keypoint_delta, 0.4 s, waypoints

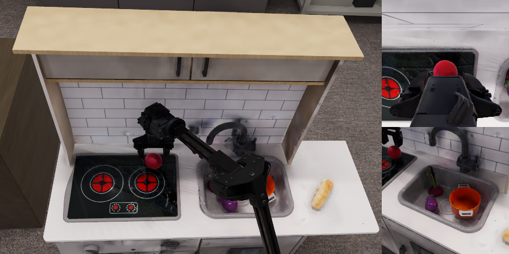R -34 798 541, 0 100 1, 100 0 6, 54. Camera 858, 6 78 62, 100 -8 0

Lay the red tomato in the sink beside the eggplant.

R499526500542501500464500496
